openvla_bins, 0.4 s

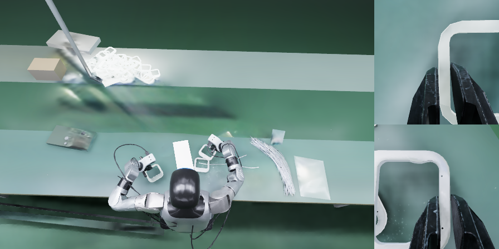R 153 147 1256, -48 14 87, 58 -69 43, 9. L -215 253 1172, 41 23 88, 54 72 -44, 9. Camera 1191, 1 -51 -86

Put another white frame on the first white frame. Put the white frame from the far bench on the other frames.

119 136 120 128 119 114 0 145 122 129 127 134 138 0
